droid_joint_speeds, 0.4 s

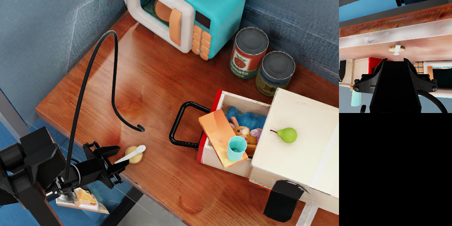R joints 69 22 58 -89 56 -11, 192 132 46, 80 -23 -55, 28 96 0, 26. Camera 28 -131 915, 32 26 -91, 63 -77 0

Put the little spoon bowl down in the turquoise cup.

[0.00, 0.00, -0.01, 0.00, 0.00, 0.00, 0.52]
